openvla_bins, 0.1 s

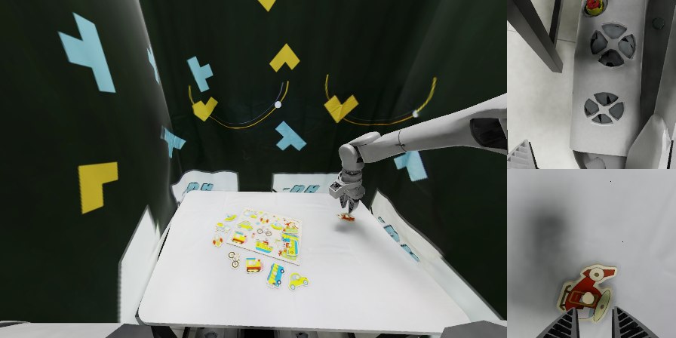R 452 189 749, 28 76 58, -36 -48 80, 29. L -199 645 378, 0 72 70, 99 -9 9, 119. Base. Camera 598, 1 -86 -51

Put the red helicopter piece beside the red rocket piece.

129 129 129 128 128 128 63 128 128 128 128 128 128 254 128 128 128
